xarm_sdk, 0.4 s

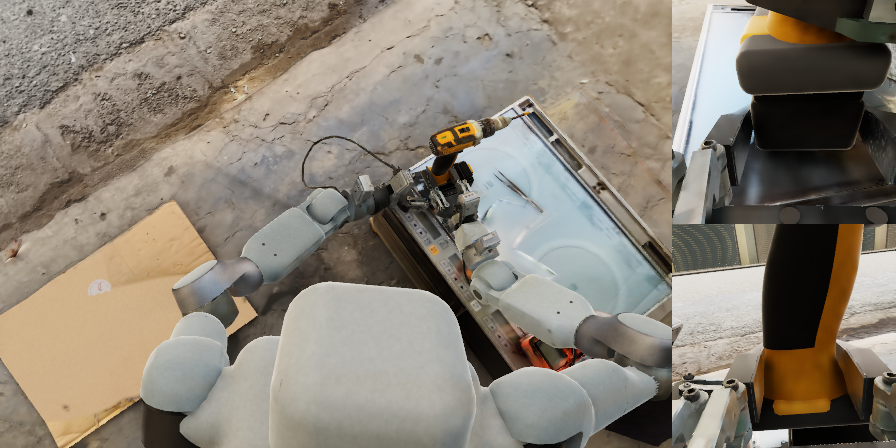R 569 -177 280, 90 43 -2, 43 -90 -4, 44. L 554 -189 212, 40 -88 -26, -90 -43 10, 61. Camera -5 30 1480, 33 1 -94, 8 -100 1
right.set_servo_cartesian([568.9, -176.7, 279.6, -114.6, -87.4, -39.7])
right.set_gripper_position(369)
left.set_servo_cartesian([554.1, -189.4, 212.3, 159.6, -73.6, -44.5])
left.set_gripper_position(515)

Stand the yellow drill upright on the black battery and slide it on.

right.set_servo_cartesian([570.3, -178.8, 280.7, -106.6, -87.5, -47.8])
right.set_gripper_position(0)
left.set_servo_cartesian([553.1, -188.5, 210.2, 159.6, -73.1, -44.6])
left.set_gripper_position(181)
